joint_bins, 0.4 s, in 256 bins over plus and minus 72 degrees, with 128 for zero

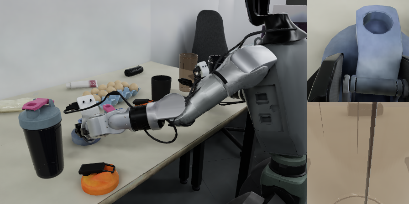R joints -35 -8 -21 34 0 -10 15, 438 -228 66, 100 -2 0, -2 -100 1, 73. L joints -46 51 6 63 -20 4 -47, 398 328 43, 86 -25 -44, -28 -96 1, 42. Camera -230 706 411, 63 -68 -37, -73 -68 0

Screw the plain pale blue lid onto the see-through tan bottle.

147 134 140 94 117 131 127 97 174 131 144 74 106 127 108 0
